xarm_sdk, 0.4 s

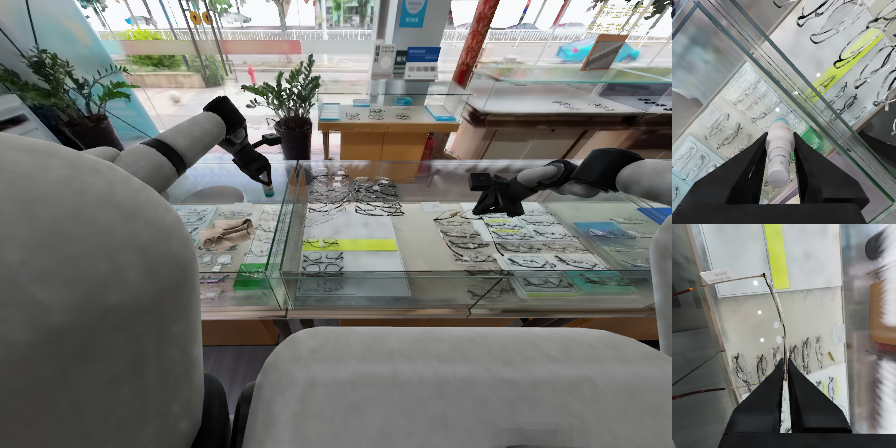R 506 -332 40, 28 30 -91, 96 -15 24, 5. L 624 283 61, 23 -24 -94, -70 -71 1, 31. Base. Camera 62 61 439, 70 0 -71, 0 -100 0
right.set_servo_cartesian([506.1, -331.7, 40.3, 165.0, -19.3, 85.9])
right.set_gripper_position(44)
left.set_servo_cartesian([623.8, 282.9, 61.5, 179.4, -19.5, -44.5])
left.set_gripper_position(290)
base.move(0.0, 0.0, 0.0)

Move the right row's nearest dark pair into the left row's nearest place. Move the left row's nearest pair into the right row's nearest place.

right.set_servo_cartesian([506.0, -331.3, 39.8, 165.0, -19.3, 85.9])
right.set_gripper_position(167)
left.set_servo_cartesian([625.7, 284.7, 61.6, 179.8, -19.8, -44.5])
left.set_gripper_position(528)
